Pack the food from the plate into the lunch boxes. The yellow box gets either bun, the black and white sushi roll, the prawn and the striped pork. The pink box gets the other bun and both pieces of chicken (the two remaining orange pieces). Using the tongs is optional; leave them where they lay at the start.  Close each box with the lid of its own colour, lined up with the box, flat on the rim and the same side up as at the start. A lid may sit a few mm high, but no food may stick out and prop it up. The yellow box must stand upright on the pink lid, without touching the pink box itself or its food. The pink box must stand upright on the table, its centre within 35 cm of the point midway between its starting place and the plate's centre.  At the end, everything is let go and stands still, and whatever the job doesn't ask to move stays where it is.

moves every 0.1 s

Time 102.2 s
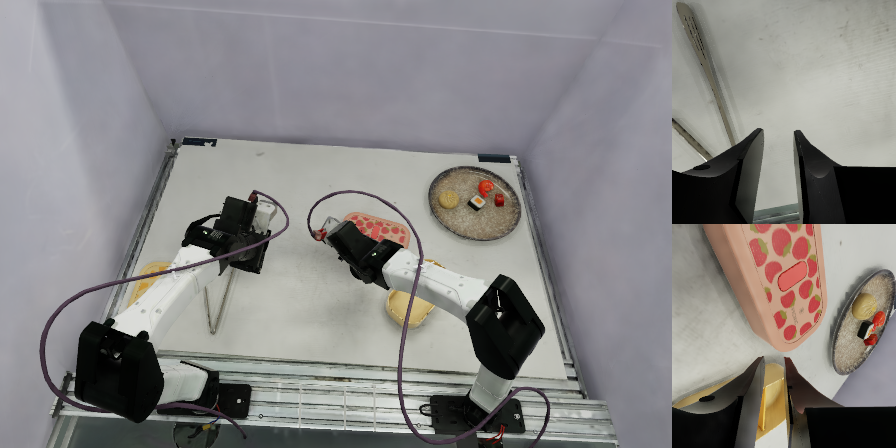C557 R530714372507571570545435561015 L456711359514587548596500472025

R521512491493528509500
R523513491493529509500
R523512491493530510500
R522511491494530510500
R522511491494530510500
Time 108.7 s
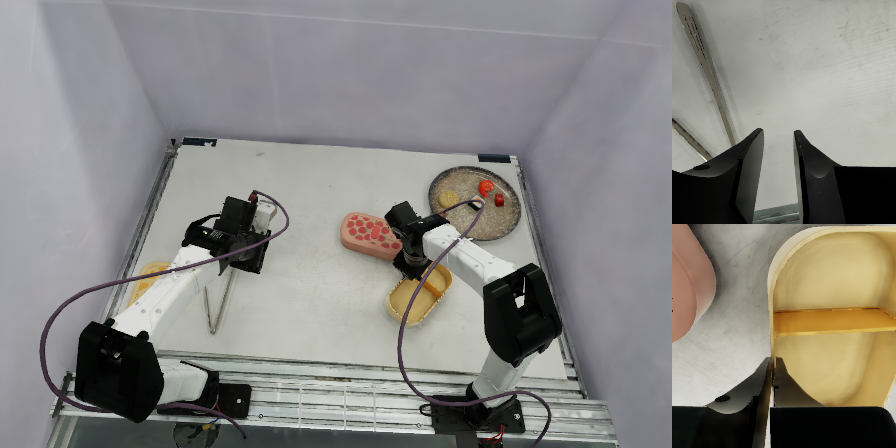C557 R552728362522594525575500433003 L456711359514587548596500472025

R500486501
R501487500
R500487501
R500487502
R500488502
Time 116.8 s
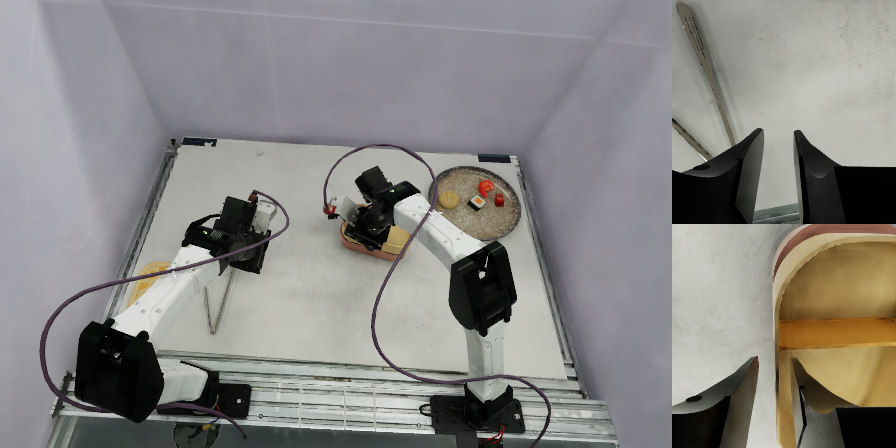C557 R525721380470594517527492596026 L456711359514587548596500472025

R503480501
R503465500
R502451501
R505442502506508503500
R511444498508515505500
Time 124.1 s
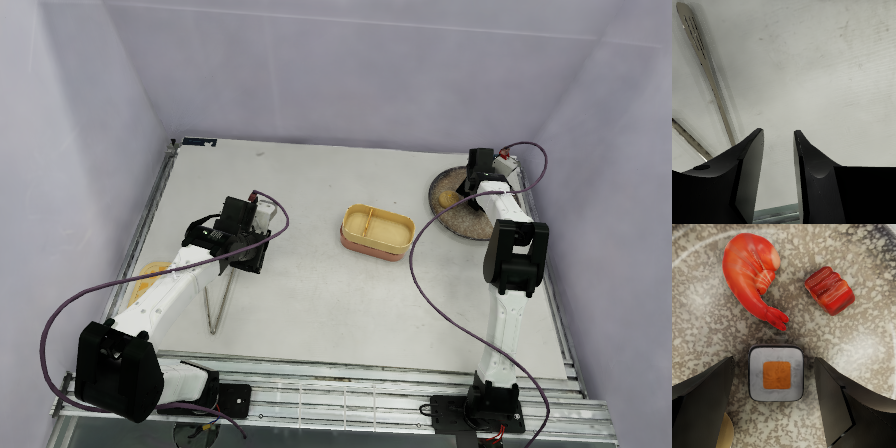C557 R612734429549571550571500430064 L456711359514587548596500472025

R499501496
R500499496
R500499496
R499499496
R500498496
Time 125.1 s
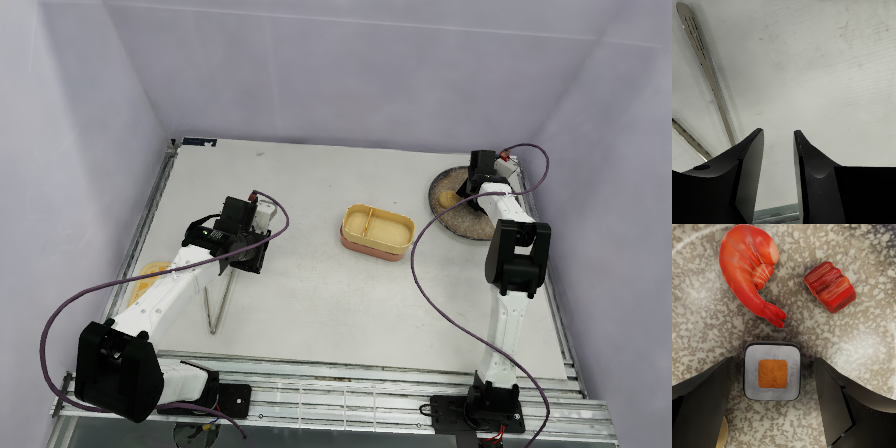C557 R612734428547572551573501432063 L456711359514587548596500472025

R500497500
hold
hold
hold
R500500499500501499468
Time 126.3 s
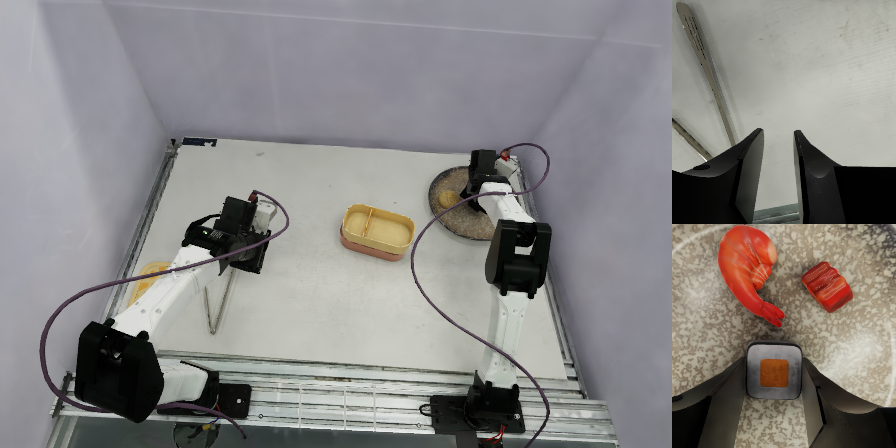C557 R612734427547573550573500431041 L456711359514587548596500472025

R501473500
R501459502
R491452498502498500490
R482452493503495500490
R472462483501493500490
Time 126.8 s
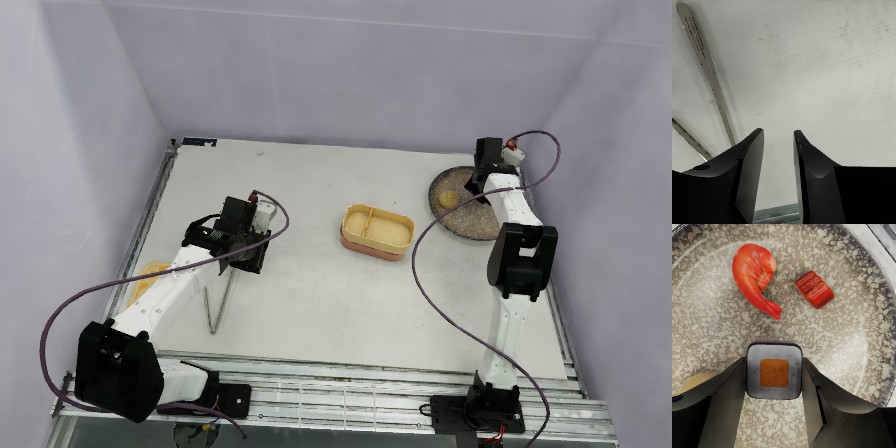C557 R611720426547572551573501432041 L456711359514587548596500472025

R462474479500490501490
R456488475497489501490
R456496475497489501490
R457497478497489502490
R457495479498489502490
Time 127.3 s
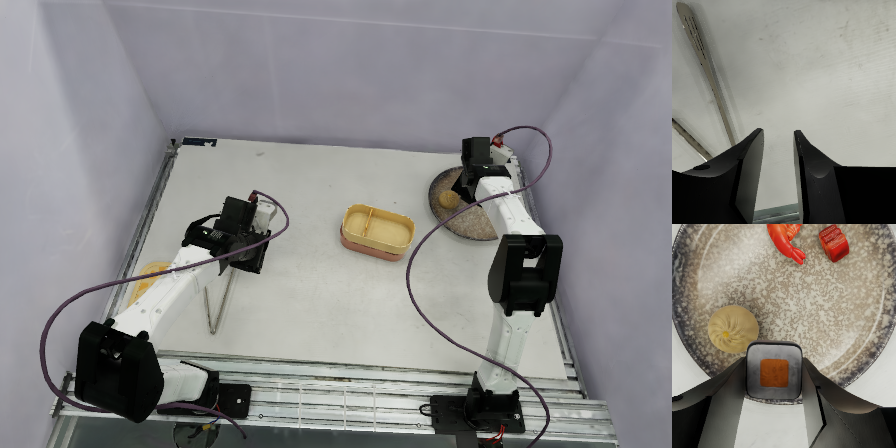C557 R597712417541572556580500440041 L456711359514587548596500472025

R457491481499489502490
R455491480498489503490
R454492479498489503490
R454494479497489503490
R454498477496490503490
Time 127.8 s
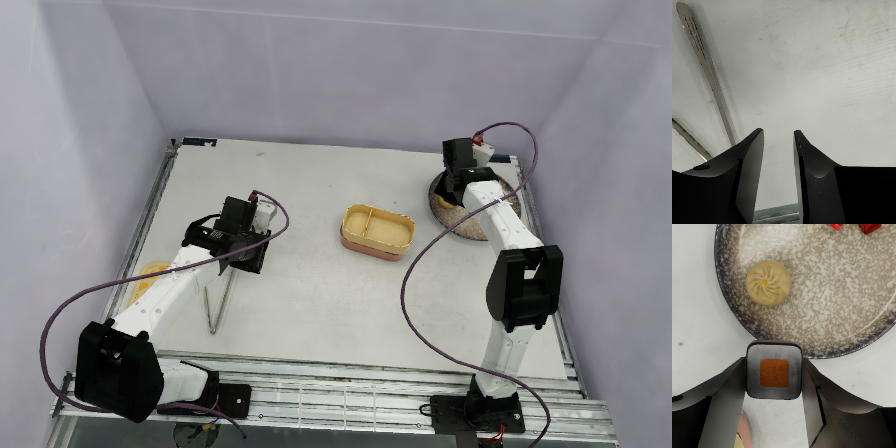C557 R581704410534572561587501450041 L456711359514587548596500472025

R454498477496491503490
R454500477495491503490
R454501476495492503490
R455501477495493503490
R455501477496494503490
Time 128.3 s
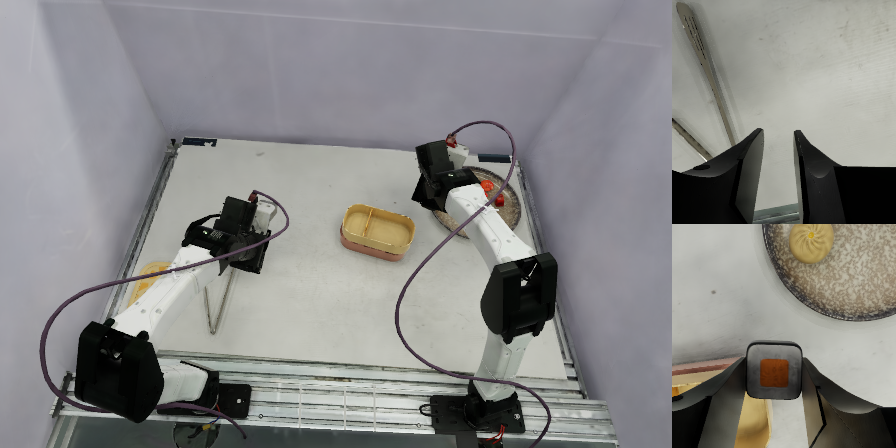C557 R564701403526574562592500461041 L456711359514587548596500472025

R455500478496495503490
R454498480497495503490
R455497481497495502490
R455497483498496502490
R458502484498497502490
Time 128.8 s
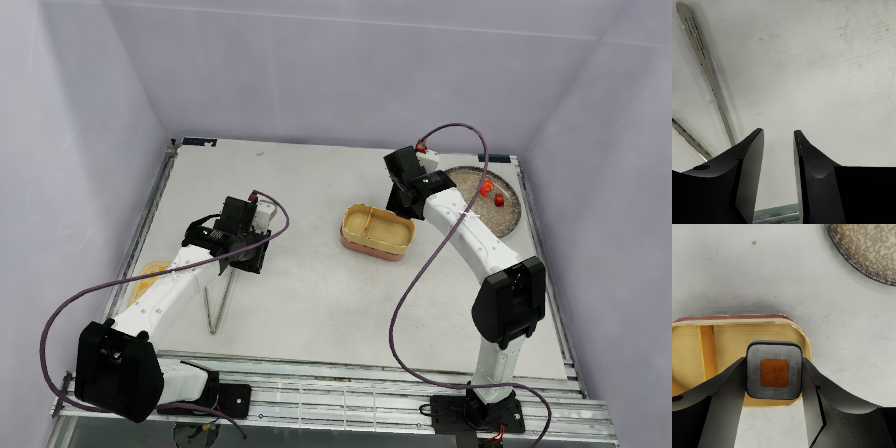C557 R547699395518577561595501470041 L456711359514587548596500472025

R462508486498498501490
R471513489497499500490
R477518494497499500490
R482522498
R485525499497500499490
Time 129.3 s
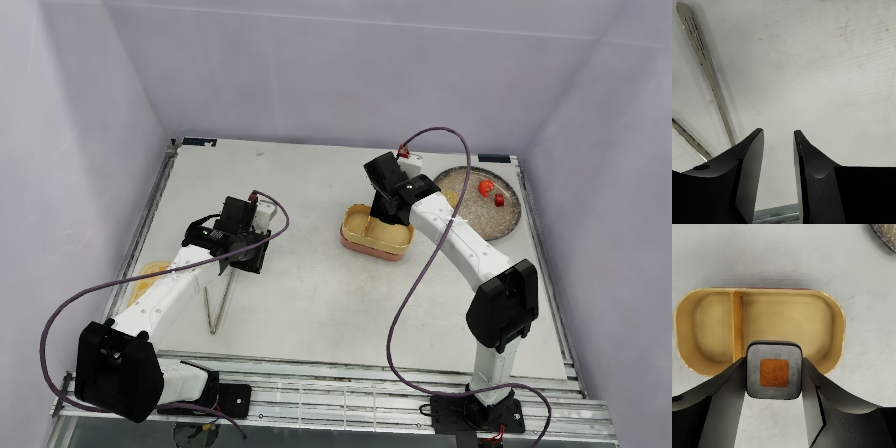C557 R537699390515578561596503474041 L456711359514587548596500472025

R486528500497500499490
R486529500497499498490
R488530500497499498490
R490529501497500498490
R492531502497500498490
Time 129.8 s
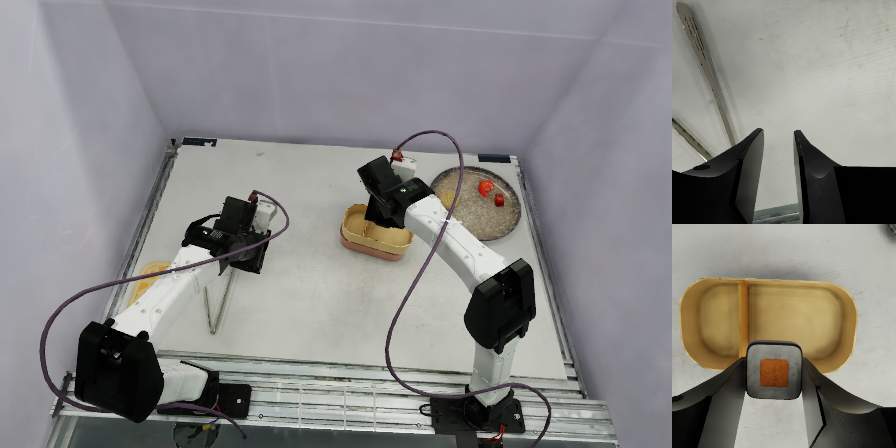C557 R535700388513578561597502476041 L456711359514587548596500472025

R493532504497501499490
R494532504497501499490
R494530504497501499490
R494527504
R494525503
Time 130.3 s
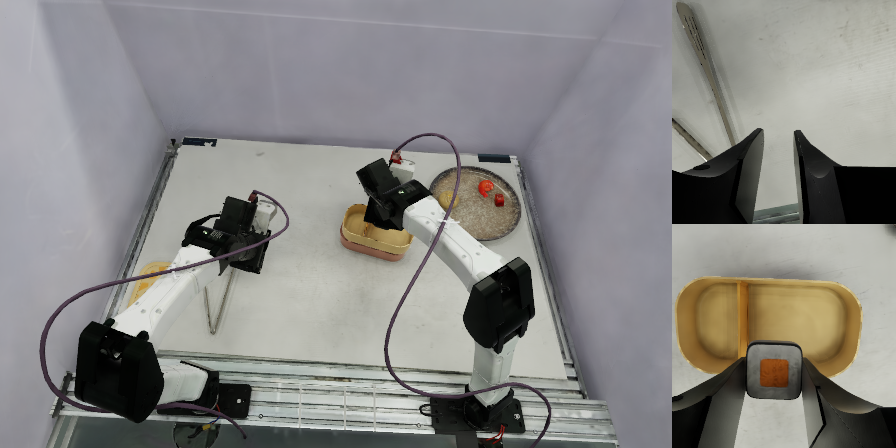C557 R534703389514578561597502475041 L456711359514587548596500472025

R494525503
R495523502
R496514501
R498503500
R499496501
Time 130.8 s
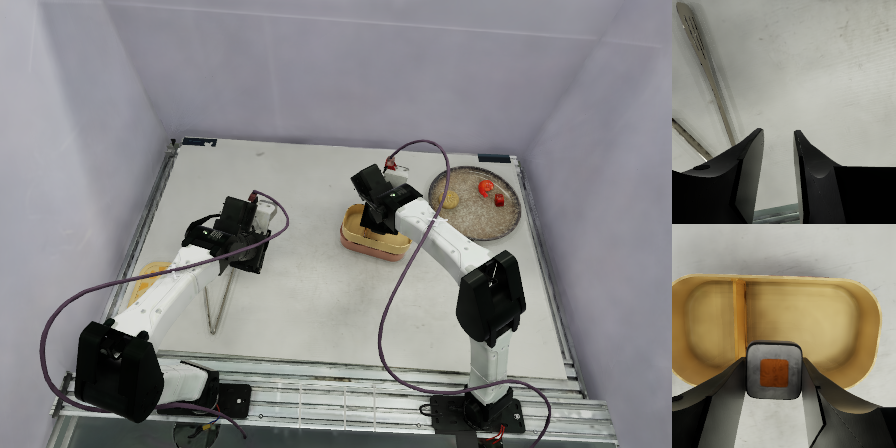C557 R533710389515580558597500475041 L456711359514587548596500472025

R500495500
R500496499
R501496499
R501496499
R501496499
R501496499
R501496499
R501497499
R506500501
R511503503501501500490
R510512503
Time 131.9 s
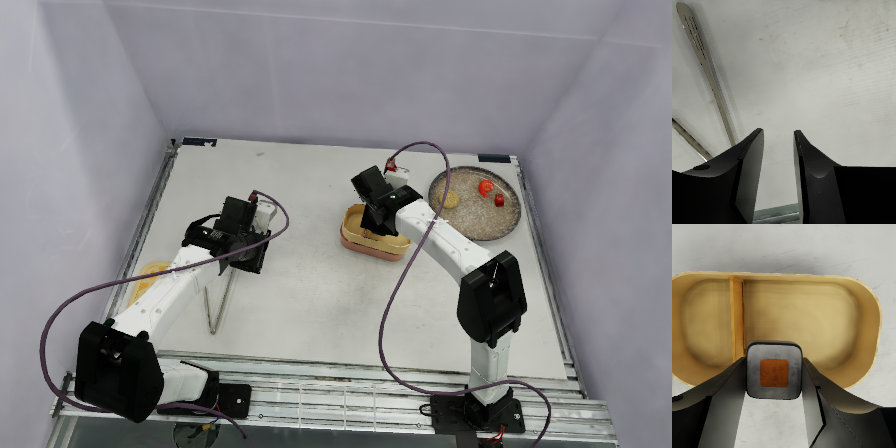C557 R534711389515580558597500475041 L456711359514587548596500472025

R506516505
R504517507
R503513508
R503510509
R503509508
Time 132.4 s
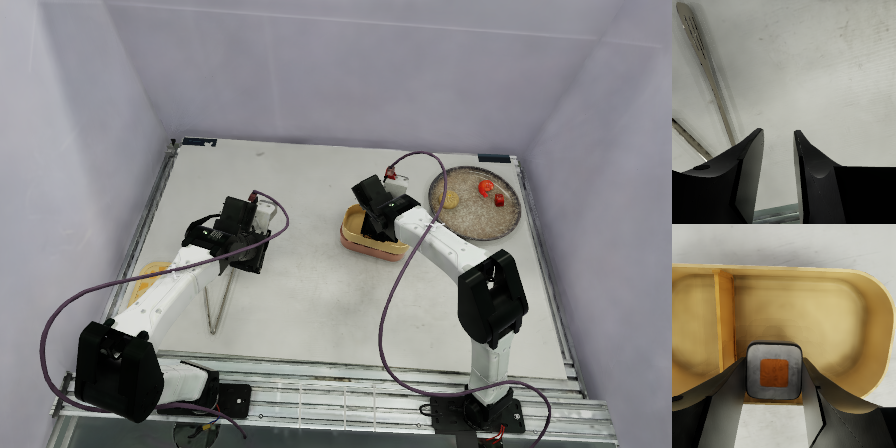C557 R534717388515580558597500475041 L456711359514587548596500472025

R503509508
R504510507
R504509507
R505511506
R504511506
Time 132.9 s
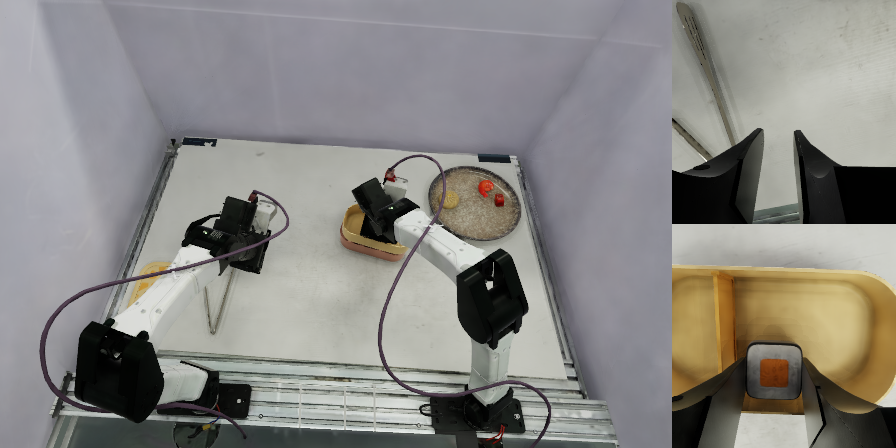C557 R534719389514579559597501475041 L456711359514587548596500472025

R505510506
R505508506
R505507505
R505507505
R506507504
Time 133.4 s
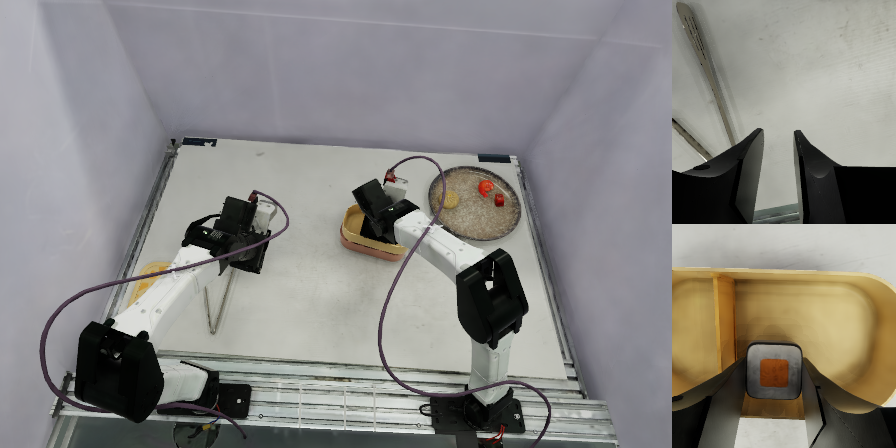C557 R534719389514579560597502474041 L456711359514587548596500472025

R505507504
R503507502
R501507501
R500507499
R500505499
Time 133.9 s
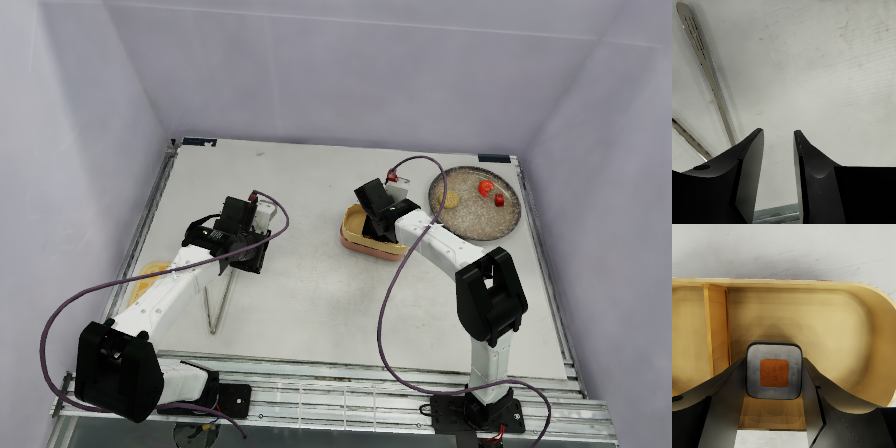C557 R535721390515579559597501474041 L456711359514587548596500472025

R499502499
hold
hold
hold
R499499500500500500514
R499499500500500500511
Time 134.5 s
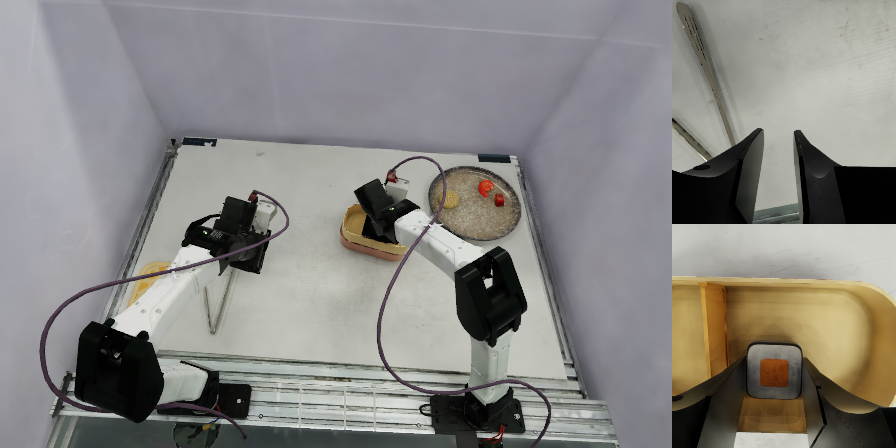C557 R535721390515579559597501474046 L456711359514587548596500472025

R499499500500500500509
hold
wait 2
R500487500
R500475500
R500461500
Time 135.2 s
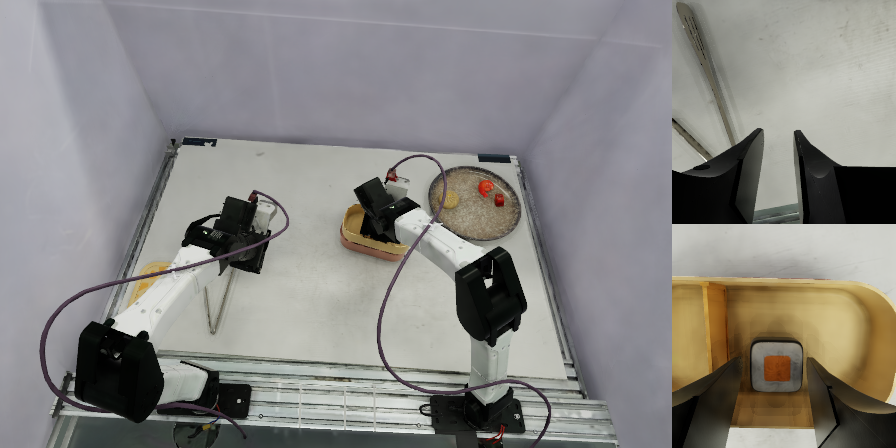C557 R535719390515579559597500474051 L456711359514587548596500472025

R500451500
R510454503501501500500
R519460506501503499500
R531469512501504497507
R540472518503506497507
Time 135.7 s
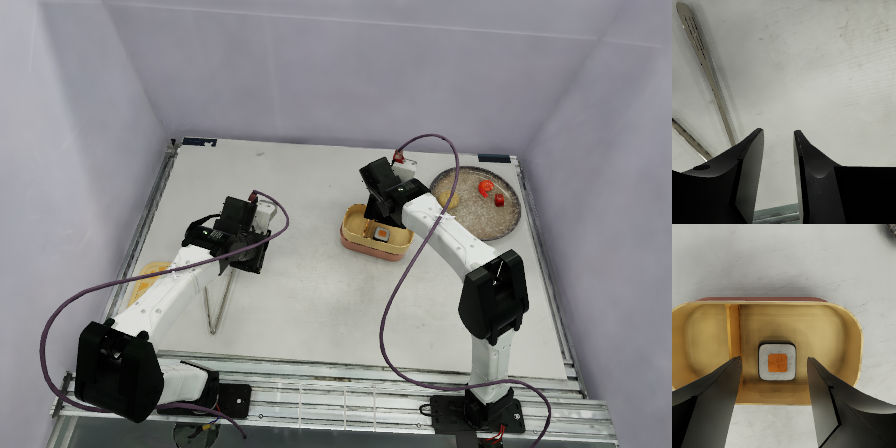C557 R538706394517578560596501472055 L456711359514587548596500472025

R543475522504506497505
R543479523505506496500
R541479525505505496500
R539480527506504496500
R539484529506504496500
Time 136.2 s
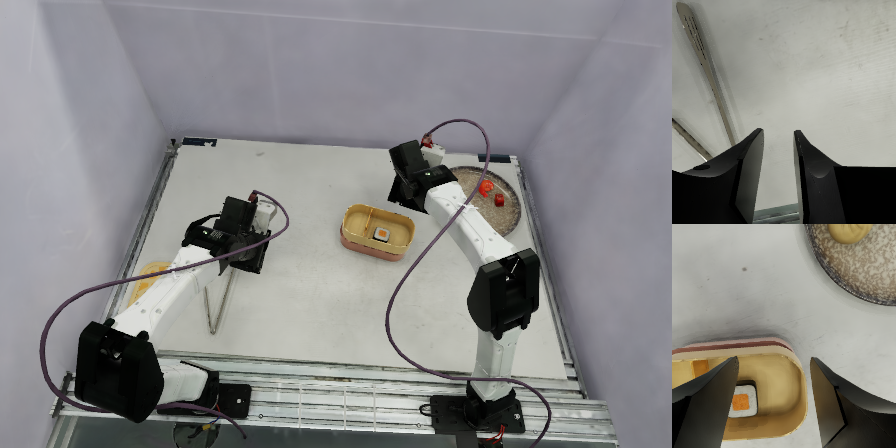C557 R554701403525575562593499464058 L456711359514587548596500472025

R540490529505504496500
R539495531505504496500
R538495533506504496500
R537496534506504497500
R536497535507504497500
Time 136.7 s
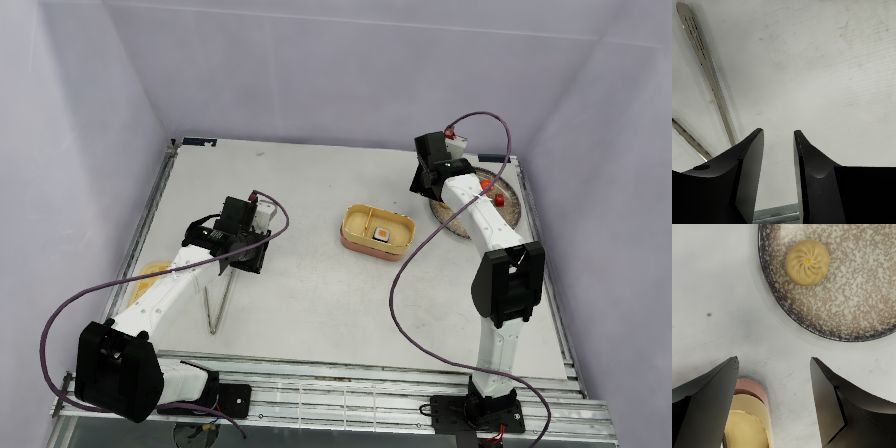C557 R570703412532573561591495458058 L456711359514587548596500472025

R536499535507503498500
R536501535507503498500
R535502535507503498500
R534503536507503498500
R533504535508502499500
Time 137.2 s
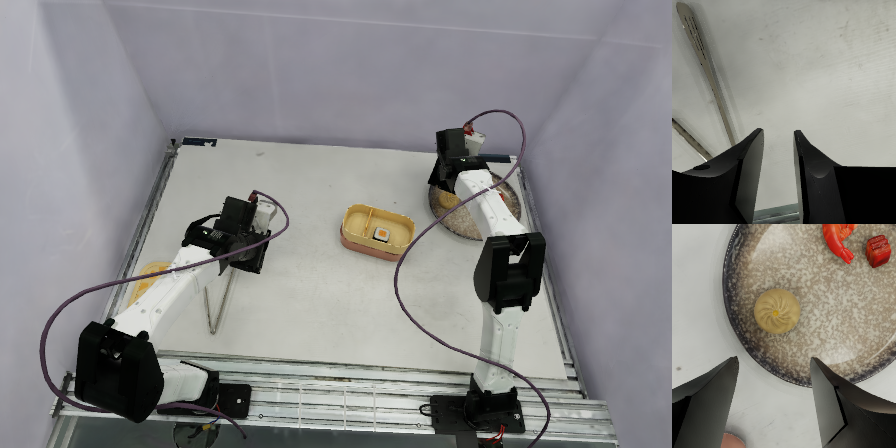C557 R585708422538570560588493452058 L456711359514587548596500472025

R533505534508502499500
R533505534508502500500
R533505535509502500500
R533505535509502501500
R532506532509502501500
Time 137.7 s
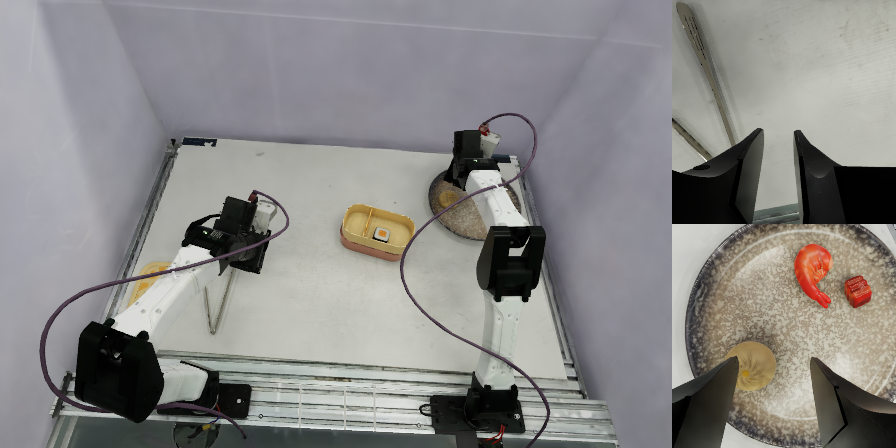C557 R599716431544567560584492447058 L456711359514587548596500472025

R533505532509502502500
R532504530510502502500
R522499525509501502500
R520497522509500502500
R516495521509500501500
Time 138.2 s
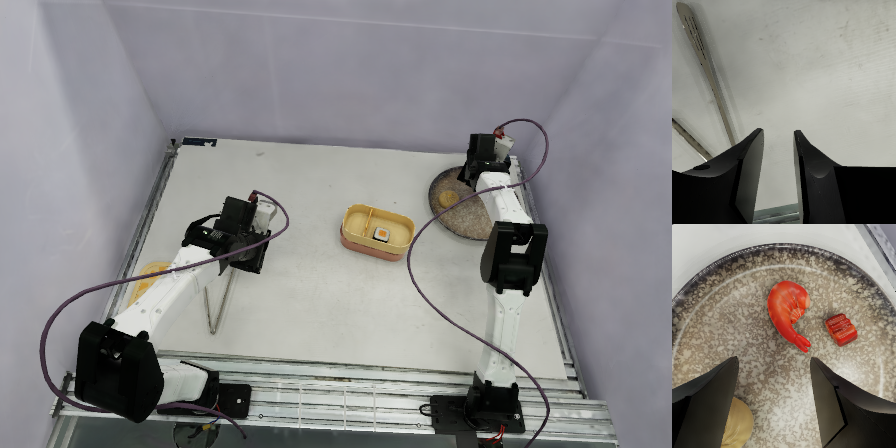C557 R611722437548564560581494442058 L456711359514587548596500472025

R516494522509500501500
R515494519508500501500
R514494517507500502500
R512493514507499502500
R510492515507499502500
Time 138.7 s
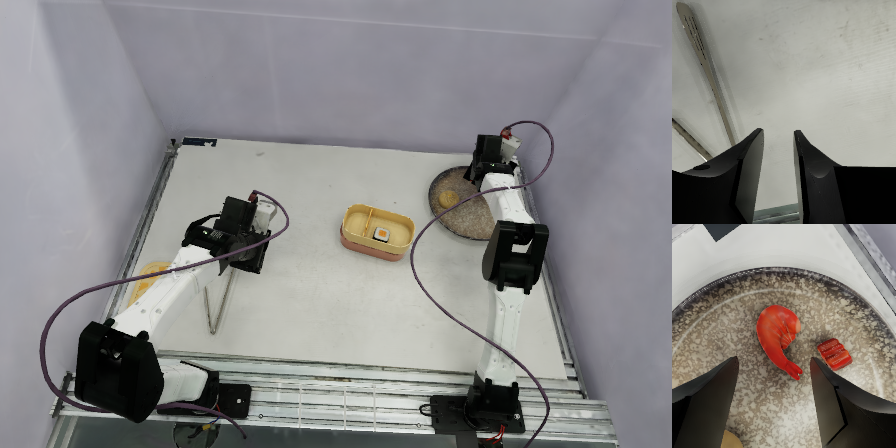C557 R617724440549562561579496439058 L456711359514587548596500472025

R508492514507499501500
R508493513506499501500
R507494513506499501500
R508492513506499501500
R506490512506499501500
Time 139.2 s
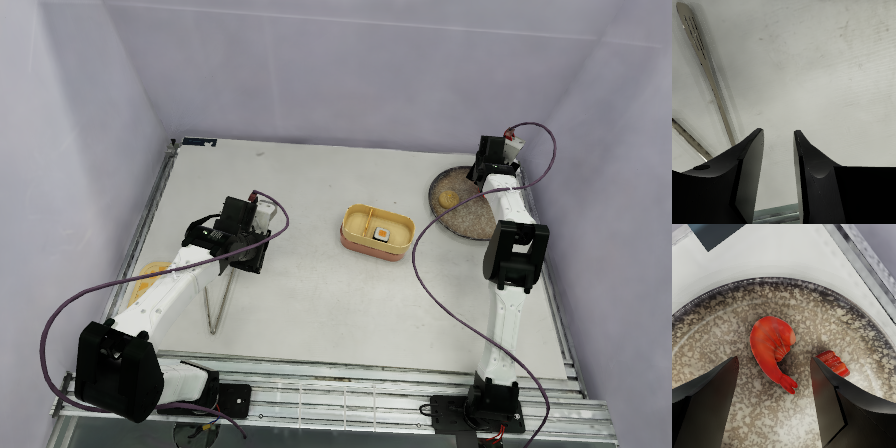C557 R620725441550561561579497438058 L456711359514587548596500472025

R504489511506498501500
R502488510506498501500
R500489510506498501500
R500490509505498502500
R500490508505498502500
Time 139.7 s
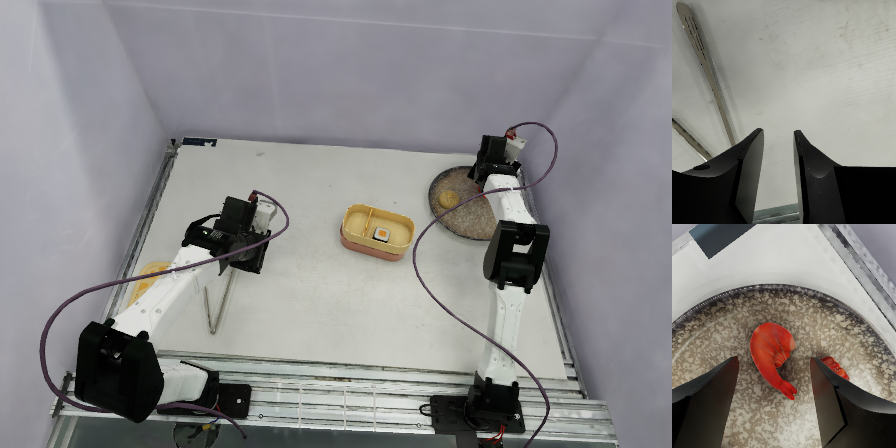C557 R620725442550560562579498438058 L456711359514587548596500472025

R500491507504498502500
R501491506504499501500
R500492504
R499494503
R499495501
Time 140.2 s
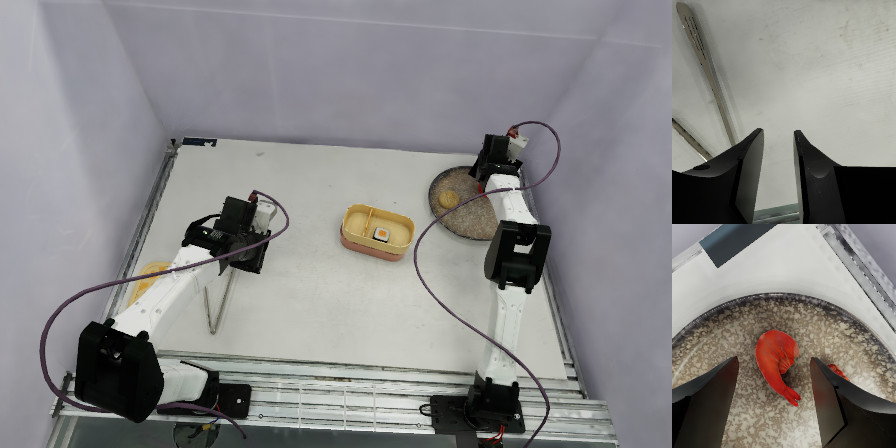C557 R620724444549559564579501439058 L456711359514587548596500472025

R499496500
R499497500
R500497500
R500497500
R500497500
R499497500
R499497500
R500498500
R500498499
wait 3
R498509499
R497517498
R496523498
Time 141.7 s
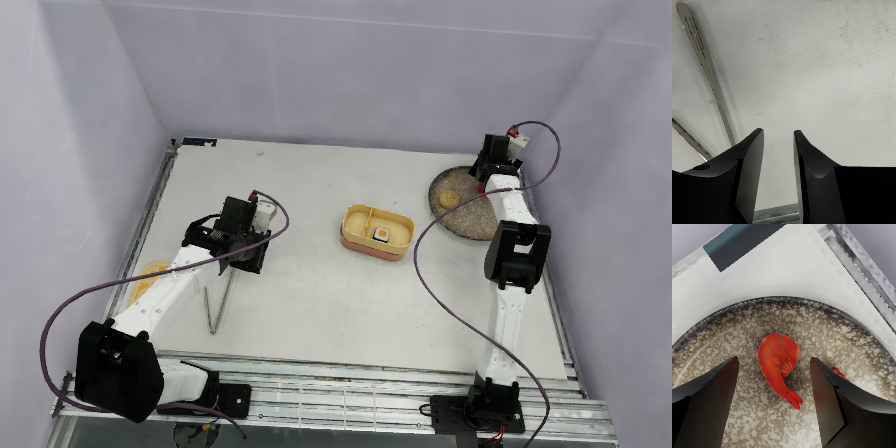C557 R621724444549558565579502439058 L456711359514587548596500472025

R498525496
R498521498
R498518499
R498519499499500500500
R497522497
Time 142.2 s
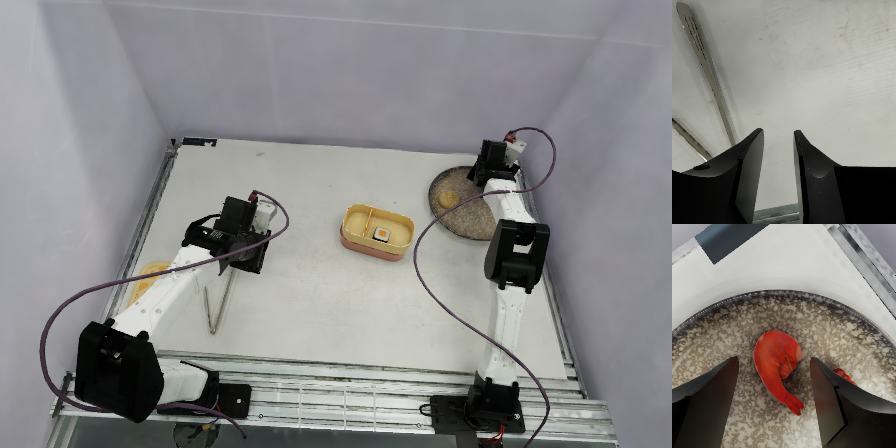C557 R621728444549558566579502439058 L456711359514587548596500472025

R497523497
R497527496
R497530496497500500500
R497528495497500500500
R497526495496500500500
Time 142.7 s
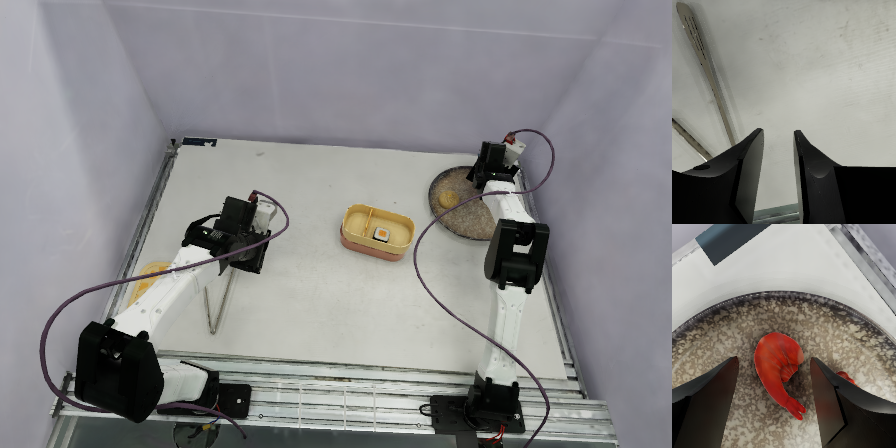C557 R621729445549557567579503439058 L456711359514587548596500472025

R497525495496500500500
R497523496496500500500
R497523495496500500500
R497523495496500500500
R497523495496500500500
R497521496496500500500
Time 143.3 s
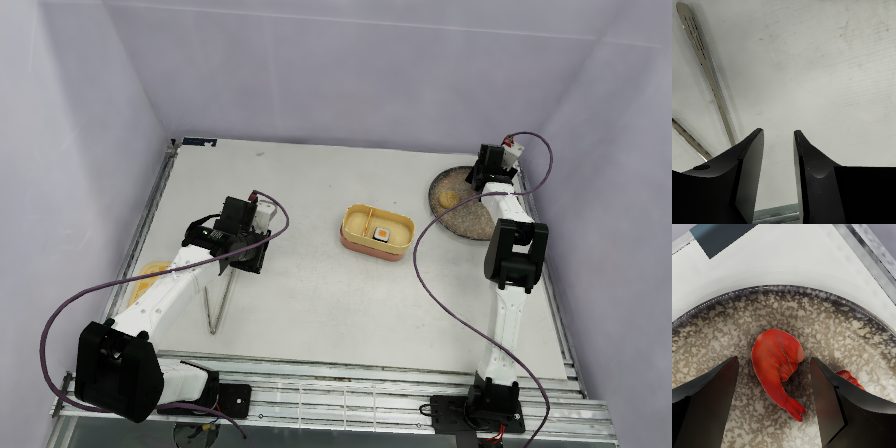C557 R620732444548558566580502440058 L456711359514587548596500472025

R498515497497500500500
R499507498
R501502498
R501502498
R501502498
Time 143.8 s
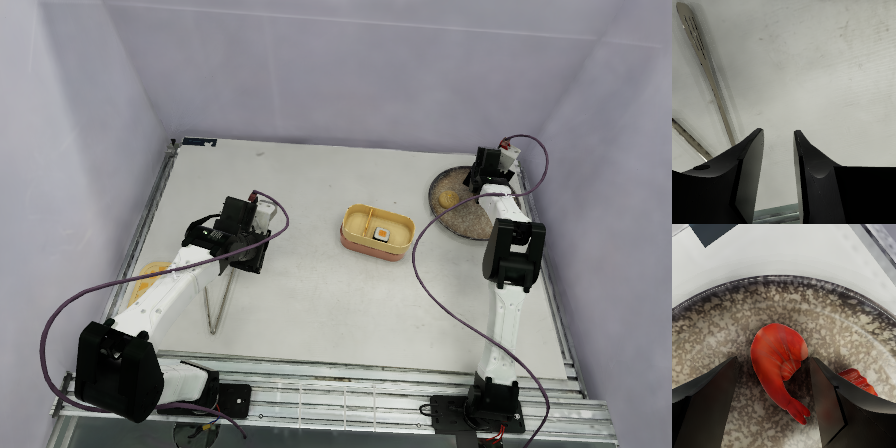C557 R620734444549558565580501440057 L456711359514587548596500472025

R501502498
R501502498
R501502498
R501502498
R501502498
R501502498
R501502498
R501502498499500500464
R500502498499500500464
R499502499499500501474
R498502499499499501483
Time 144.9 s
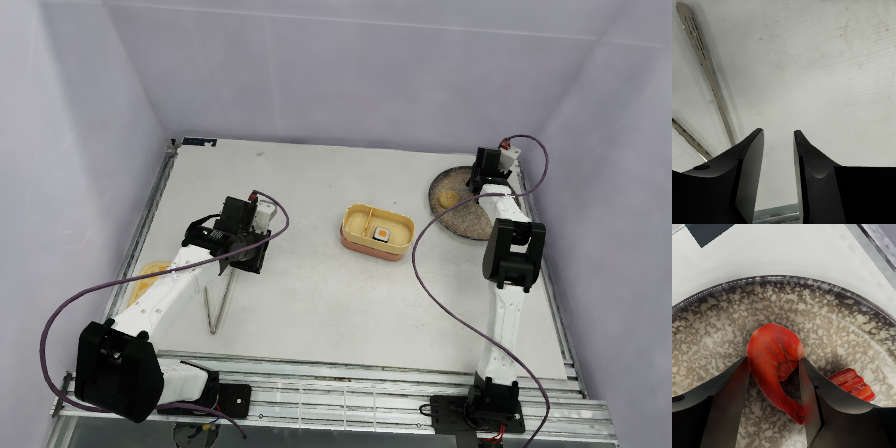C557 R620734444549558565579500439039 L456711359514587548596500472025

R499501499499499501483
R498502499499499501483
R498494499
R498487499
R499473499
R499458499
R492449494500500501490
R485440492502501501490
R477435488505502501490
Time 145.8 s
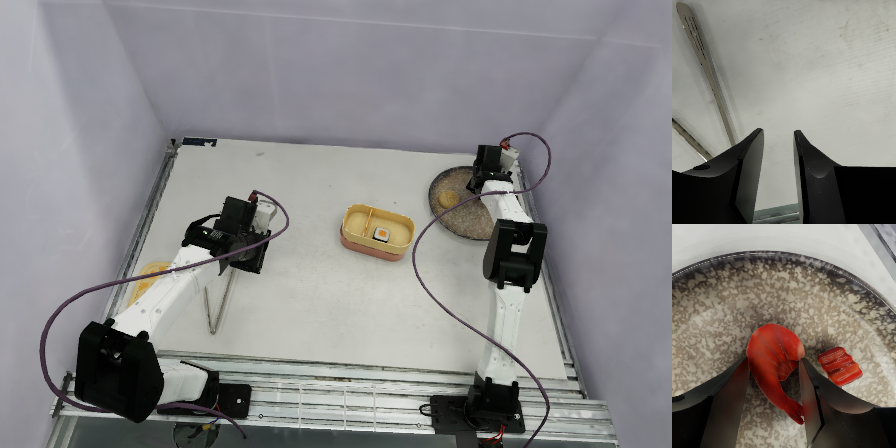C557 R618734439548566558580496440039 L456711359514587548596500472025

R470429485507503501490
R475434492510503500490
R476439489509504500490
R479447486508506500490
R478451478506507500490
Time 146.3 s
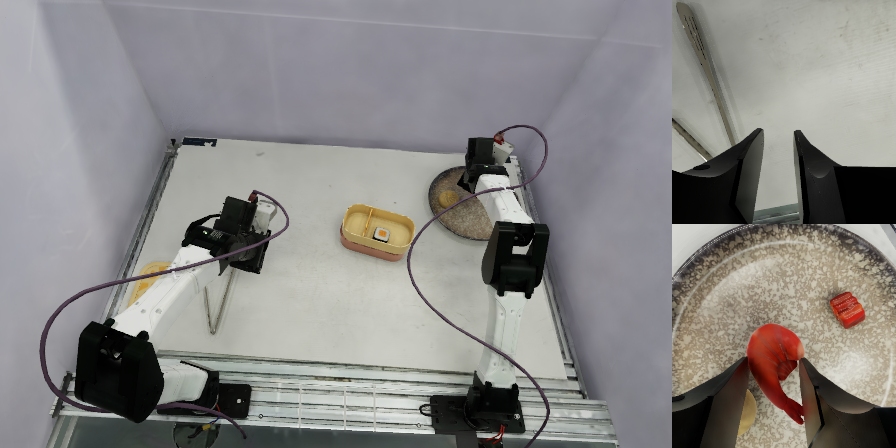C557 R607724432546568557579498439039 L456711359514587548596500472025

R473448476506507500490
R470443477508507500490
R470441477508507499490
R472444475508508499490
R473448474507508499490
